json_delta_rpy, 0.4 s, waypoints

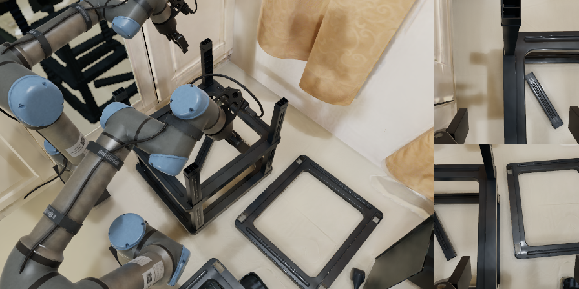R 379 -277 674, 47 -1 -88, 0 -100 1, 88. L 542 212 600, 32 0 -95, 0 -100 0, 88. Camera -25 -670 1494, 36 41 -84, 76 -65 0

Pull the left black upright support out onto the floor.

{"left": {"position": {"x": 109.3, "y": 3.3, "z": -61.3}, "rotation": {"roll": 0.1, "pitch": 5.4, "yaw": 0.0}}}
